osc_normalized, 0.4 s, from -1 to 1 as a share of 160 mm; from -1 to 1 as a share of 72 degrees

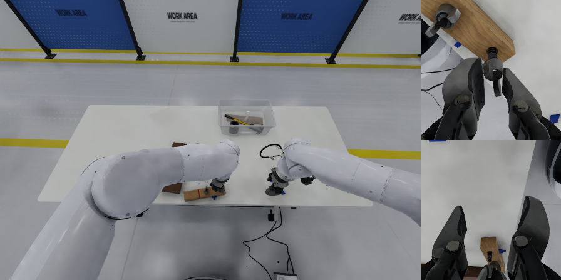R 430 -224 89, 0 7 -100, -100 -2 -1, 53. L 436 -15 73, 0 0 -100, 85 -52 0, 17. Camera 174 14 808, 56 2 -83, 3 -100 -1

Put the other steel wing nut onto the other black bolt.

[0.000, 0.000, 0.000, 0.000, 0.000, 0.000, 0.09, -0.006, -0.004, -0.013, -0.001, -0.001, -0.001, 1.00]
